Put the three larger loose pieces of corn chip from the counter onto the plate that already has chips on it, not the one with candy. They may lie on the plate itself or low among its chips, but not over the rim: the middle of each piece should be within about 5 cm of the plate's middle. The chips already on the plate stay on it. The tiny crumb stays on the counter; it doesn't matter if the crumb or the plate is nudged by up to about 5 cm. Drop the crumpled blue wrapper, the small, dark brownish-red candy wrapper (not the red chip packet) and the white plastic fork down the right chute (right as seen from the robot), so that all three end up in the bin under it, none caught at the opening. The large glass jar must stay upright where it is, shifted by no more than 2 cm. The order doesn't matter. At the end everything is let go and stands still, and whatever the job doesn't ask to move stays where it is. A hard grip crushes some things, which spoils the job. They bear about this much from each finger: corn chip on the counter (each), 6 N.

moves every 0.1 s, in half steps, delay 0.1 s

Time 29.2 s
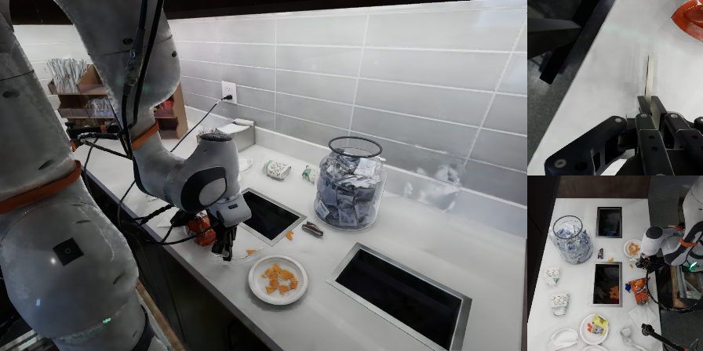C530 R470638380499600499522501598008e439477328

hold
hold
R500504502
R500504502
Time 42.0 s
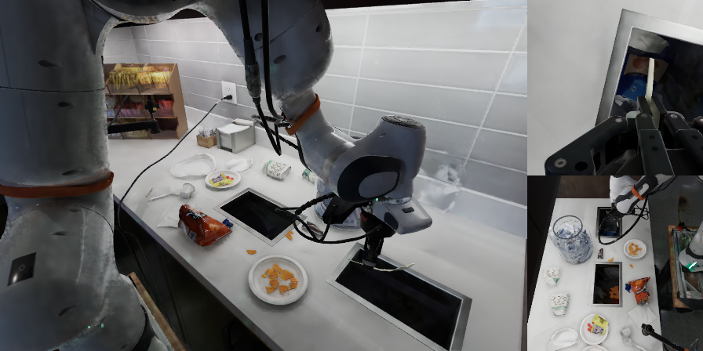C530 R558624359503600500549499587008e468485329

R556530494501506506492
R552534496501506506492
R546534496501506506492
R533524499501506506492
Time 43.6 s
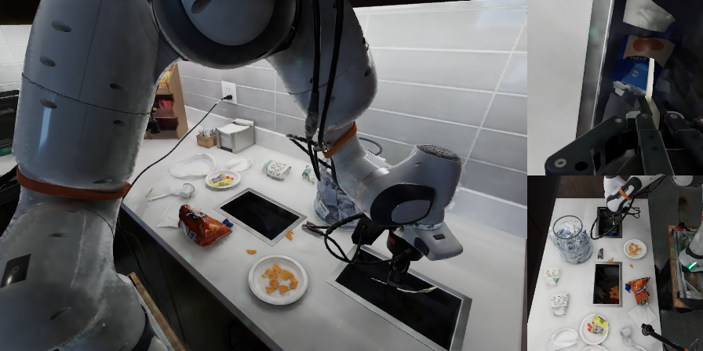C530 R571636355500600499553501585008e483496334

R502500508502502502527
R500500508502502502517
R499500506502502502508
R499502504
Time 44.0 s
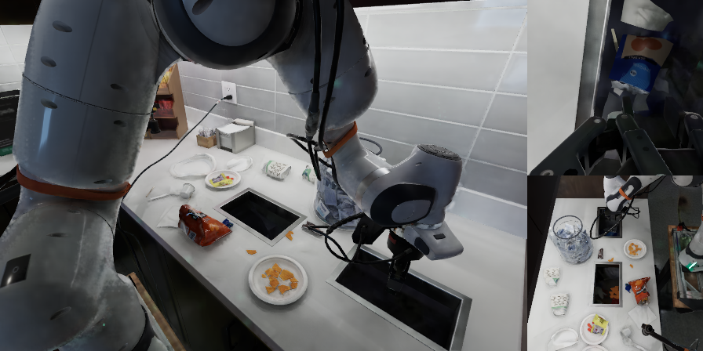C530 R572636356501600499554500584036e483496334

hold
hold
hold
hold
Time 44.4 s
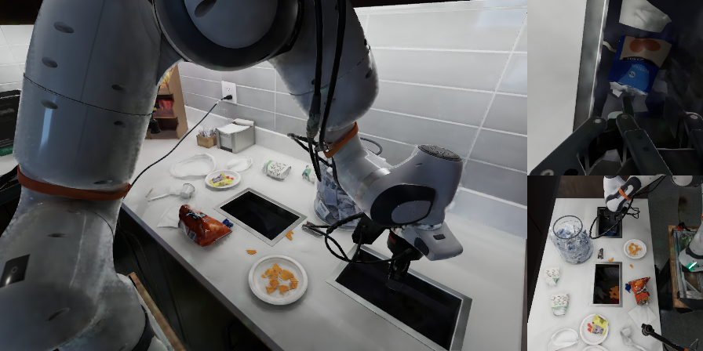C530 R572636356500600500554500584035e483496333

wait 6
R487472505500496500500
R476448510
R451438519500490500500
R426432525500486498500
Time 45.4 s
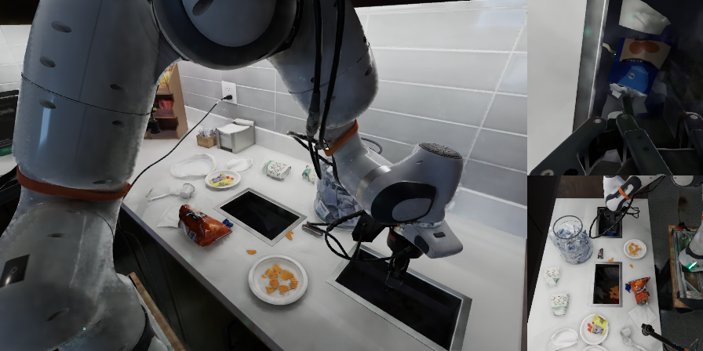C530 R571634357499600500553500585035e482495333

R409440525500484498500
R392454522498484498500
R386466520496482499500
R387474517495482497500
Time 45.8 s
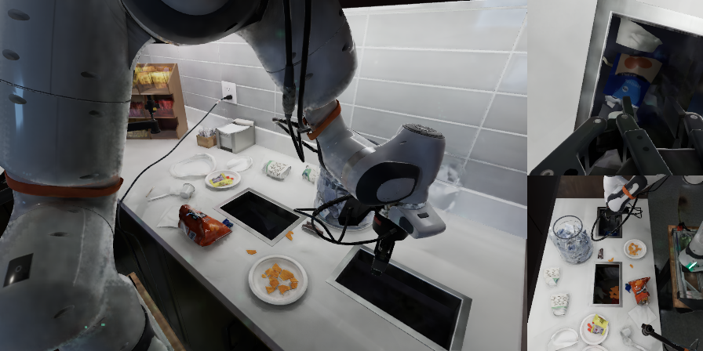C530 R562627363499600502548499588035e475490332

R389480517497482495500
R391484518497484495500
R395486517498486492500
R396486519498486492500
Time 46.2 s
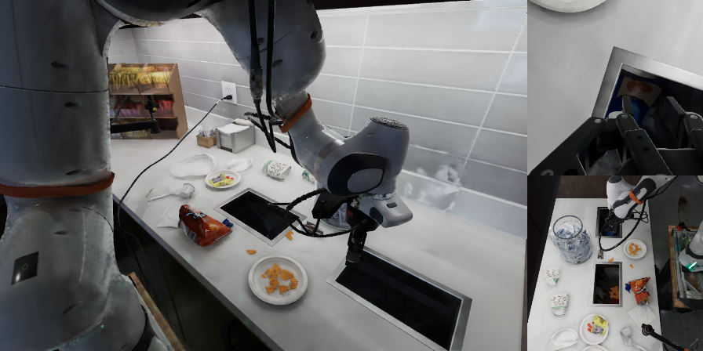C530 R547626368497600501540500591035e467485331

R396486519498486492500
R400486520498488492500
R400486520498488490500
R400486520498488490500
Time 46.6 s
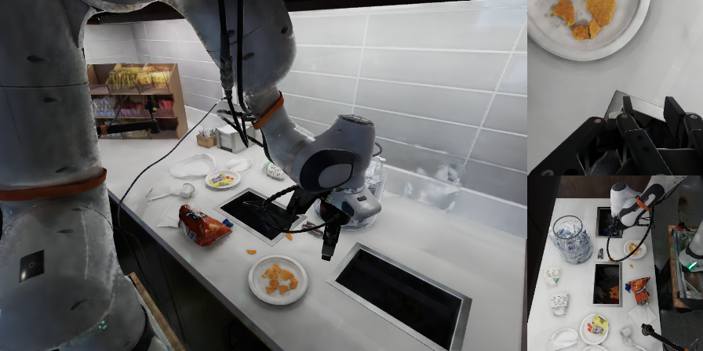C530 R534626373496600501533501594035e460482330

R400488520498488490500
R400488520500488492500
R400488522500488492500
R404488520500488492500
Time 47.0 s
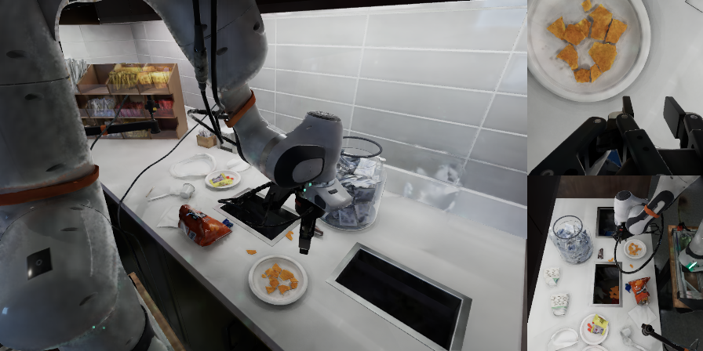C530 R520626378496600500526501597035e454480329

R402490522500488492500
R402492522502488491500
R404494522502488491500
R406502521502488491500
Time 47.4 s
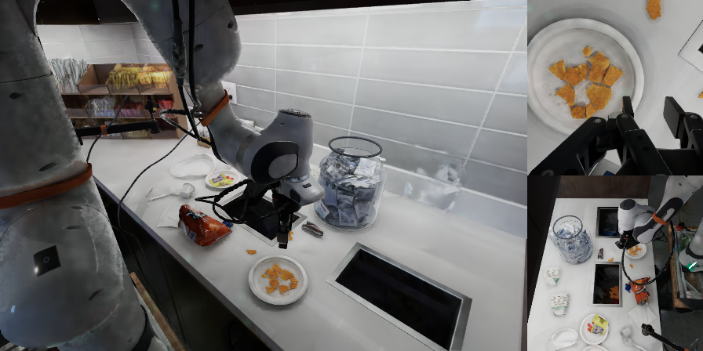C530 R507626383496600499518501598035e448479328

R412508520502490491500
R422512518502492491500
R435510513503494493500
R452514507503496493500
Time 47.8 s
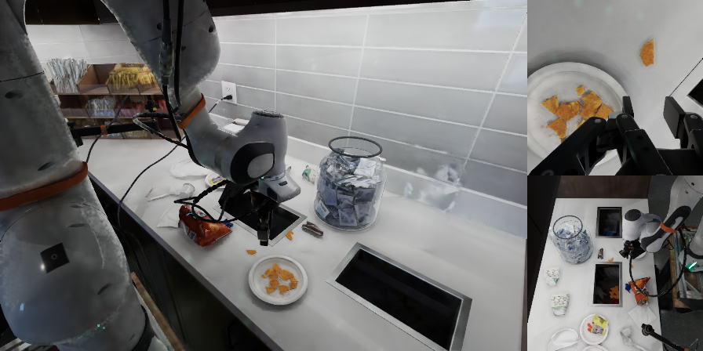C530 R494628388497600499512502599035e445478328

R468518503503498493500
R478520501503498493500
R482522500503498493500
R484522500503498495500
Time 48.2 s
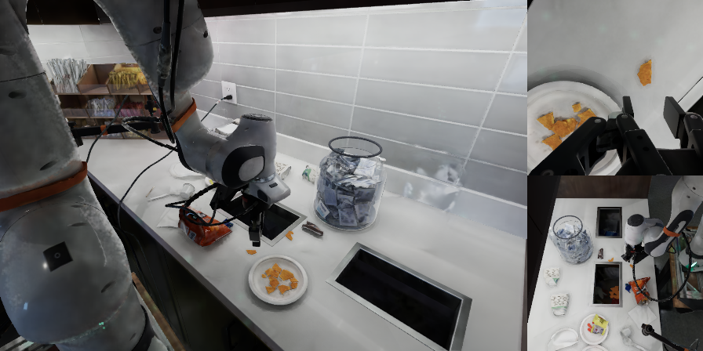C530 R490631389498600499509501600035e445478329

R484522502
R484522502
R482522502501498494500
R484516502501498494500
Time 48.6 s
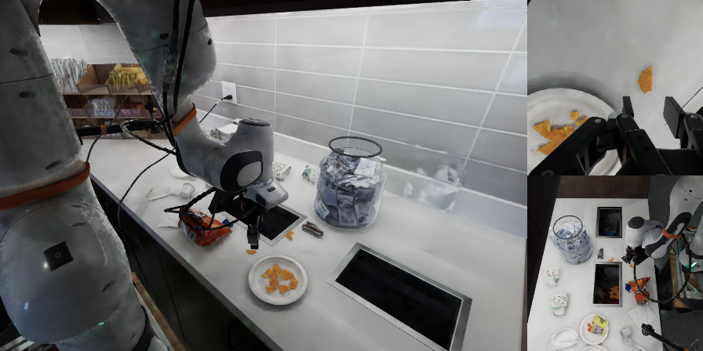C530 R489633389498600499508501600035e446479331

R488510501501500494500
R490506500
R494502499503500495500
R494502499503500495500
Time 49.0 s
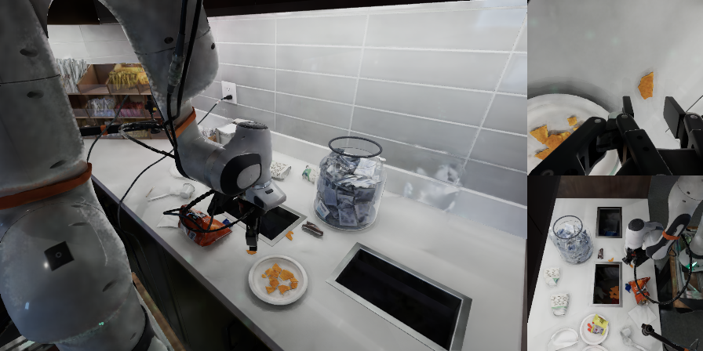C530 R488635389498600499508501600035e447479332

R494502499503500495500
R493502497
R495500497
R497498497
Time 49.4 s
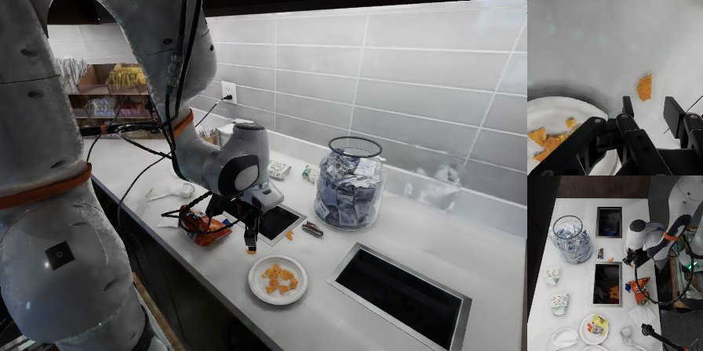C530 R487635390499600500508500600035e447479333

R502496498
R503496497
R503496497
R502496498
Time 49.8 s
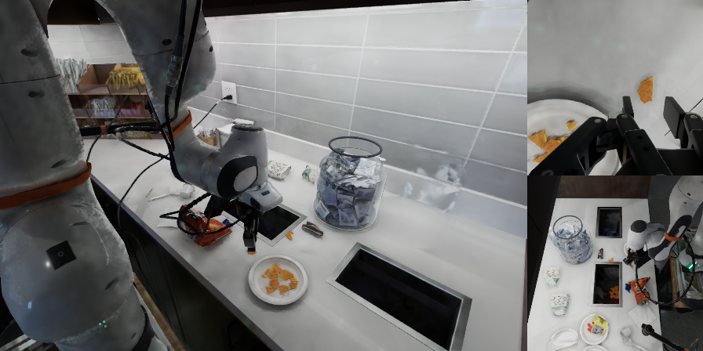C530 R487636389500600500508500600035e447479333

R500496500
R500496500
R500496500
hold
hold
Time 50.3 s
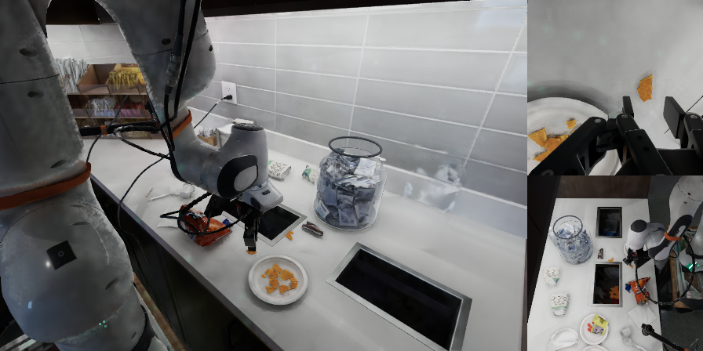C530 R487635390500600500508500600035e447479332

hold
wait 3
R494514501498498500493
R491524504498496500493
R489530507500498500495
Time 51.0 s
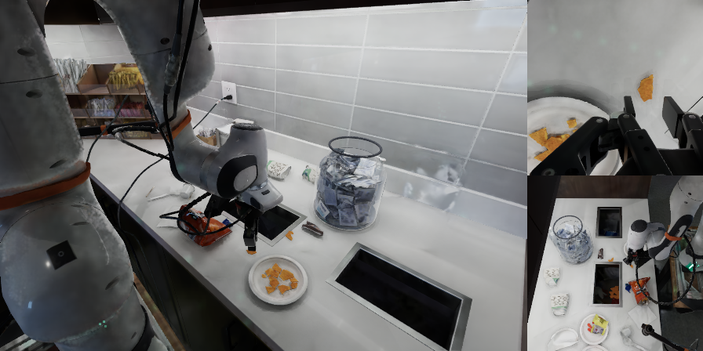C530 R487635389500600500507500600031e447479332

R492536508
R494538510500498502500
R496538509
R498534511
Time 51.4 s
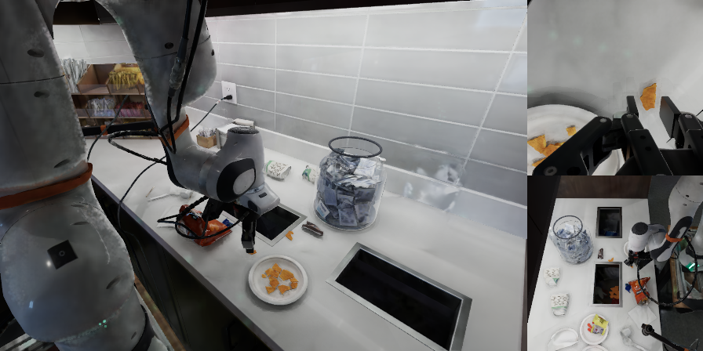C530 R485638389500600500506500600028e448480334

R501532512
R503532514
R503528514
R505524513
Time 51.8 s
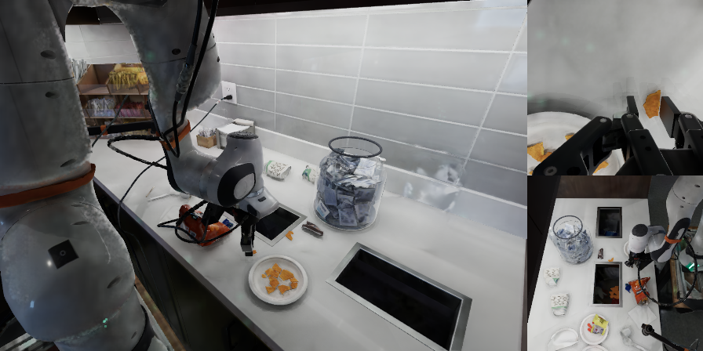C530 R484640389500600499505501600028e450481336

R505522515502502500495
R505520515502502500495
R505518515
R503518514
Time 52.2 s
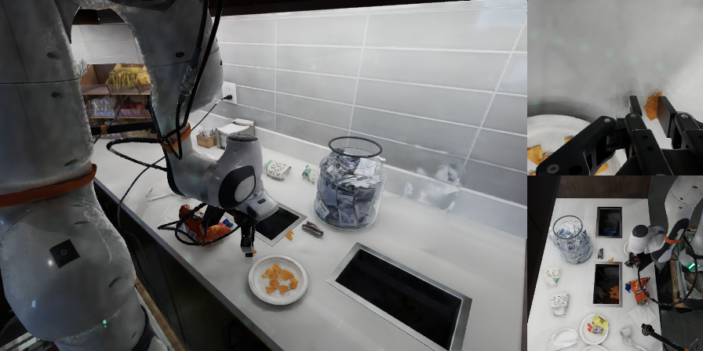C530 R484641389501600500505500600023e451481337

R505518513
R505516513
R505516511
R504512509
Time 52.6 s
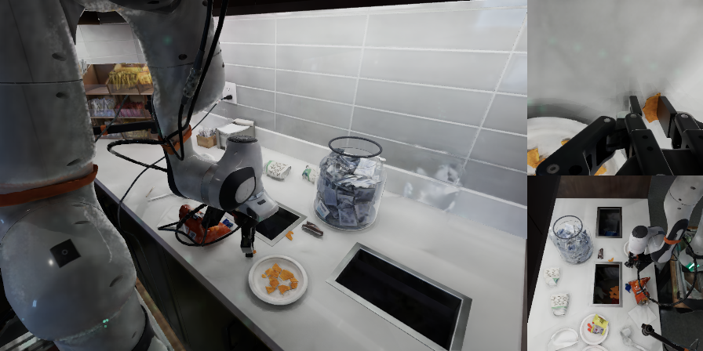C530 R485643389501600500505500600023e452482338

R501508506
R498508502
R498506498
R498504498
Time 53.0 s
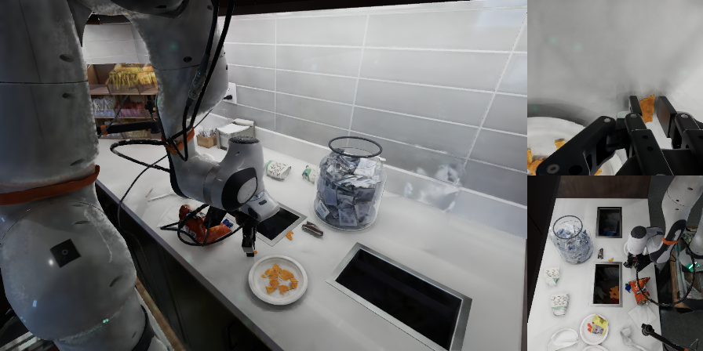C530 R485643391501600500506500600023e453483339

R498504498
R498504498
R498504498
R498504498
R498504498
R498504498
R498504498
R498504498
R498502498
R498500498
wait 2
R498500498498500502493
R498500498498500502493
R498500498498500502495
R497500495
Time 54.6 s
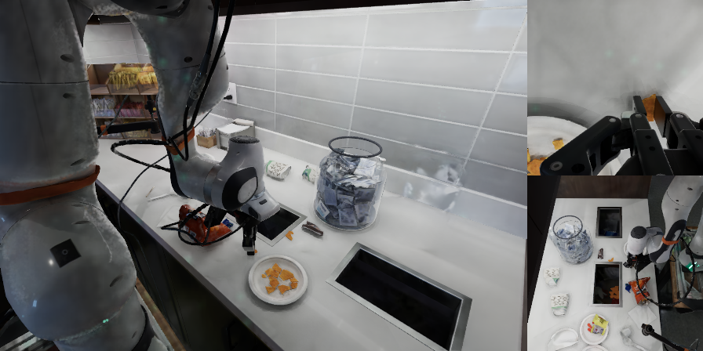C530 R485643391501600501506499600016e453483339

R497500495
R497500495
R497500495
R497500495
R497500495
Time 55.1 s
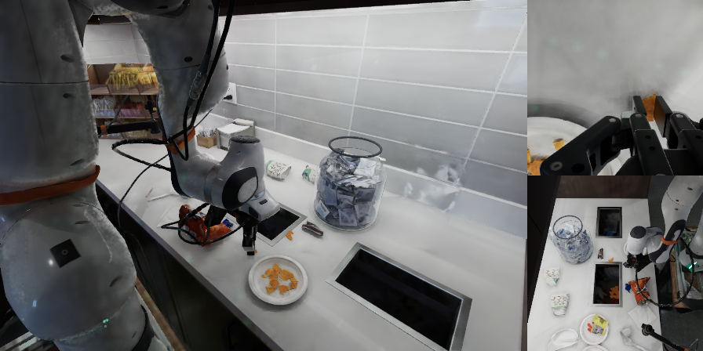C530 R485643391500600500507500600016e453483339

R497500495
R497500495
R497500497
R497494497
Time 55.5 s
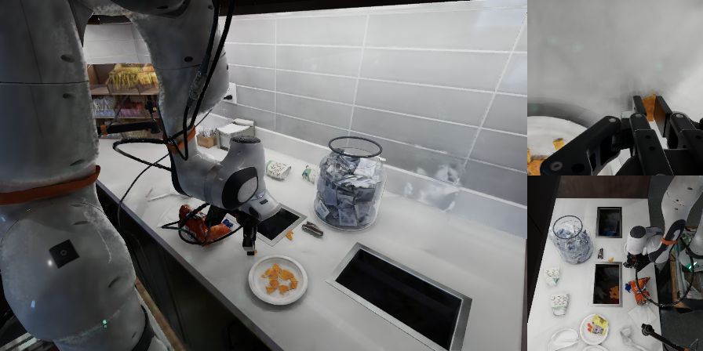C530 R485643391500600500506500600016e453483339

R497488497
R497470497
R497452497
R502452500
